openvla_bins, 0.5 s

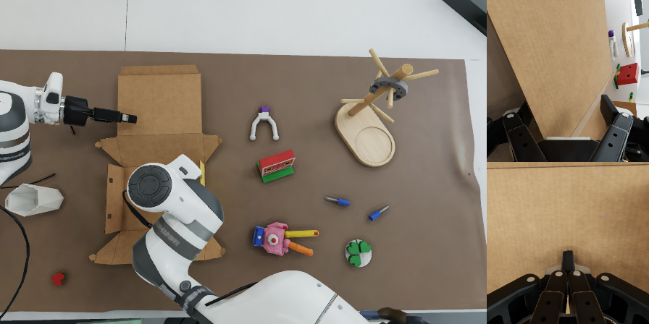R -204 92 725, -17 16 97, 98 -1 17, 0. L -320 -122 718, 82 7 57, 56 13 -82, 81. Camera 751, 2 -15 -99

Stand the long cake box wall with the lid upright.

128 128 128 128 128 128 1 128 128 128 128 128 128 238
